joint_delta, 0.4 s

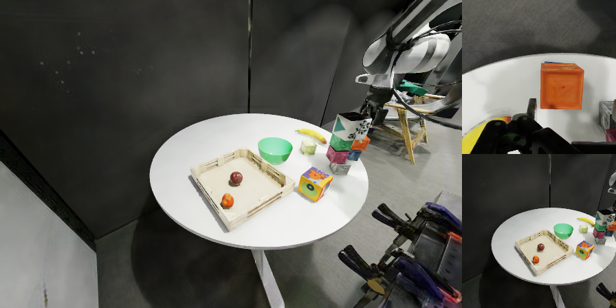R joints -7 25 -27 -120 16 140 -85, 482 -326 152, -2 -1 -100, -65 76 1, 80. Camera 277 484 476, 69 -45 -57, -57 -82 -4

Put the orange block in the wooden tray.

R489505509509515504483501
